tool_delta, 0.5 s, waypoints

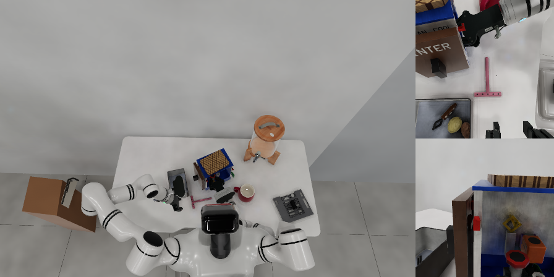R 27 1326 508, -41 35 84, 90 -1 44, 16. L -143 1264 346, 27 96 6, 21 0 -98, 41. Camera 1396, 0 87 50, 100 0 0

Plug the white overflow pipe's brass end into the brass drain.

R486500504500500499484 L500500500500500500501
